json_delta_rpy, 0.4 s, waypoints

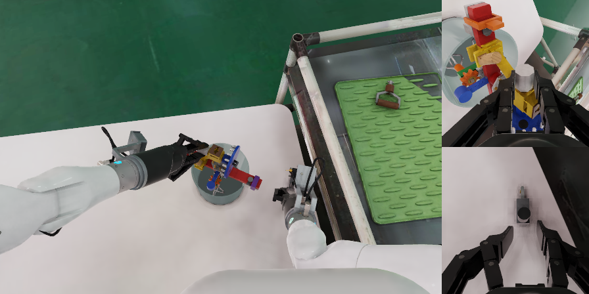R 530 -209 41, 55 -11 -83, -21 -98 -1, 30. L 583 49 216, 51 -52 -69, 65 -30 70, 22. Camera 235 -3 1037, 40 1 -92, 2 -100 0

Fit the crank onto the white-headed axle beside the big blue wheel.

{"right": {"position": {"x": 14.9, "y": -2.8, "z": -23.3}, "rotation": {"roll": -0.7, "pitch": -0.1, "yaw": 0.5}, "grip": 0.30}, "left": {"position": {"x": 0.1, "y": 0.1, "z": 0.0}, "grip": 0.00}}
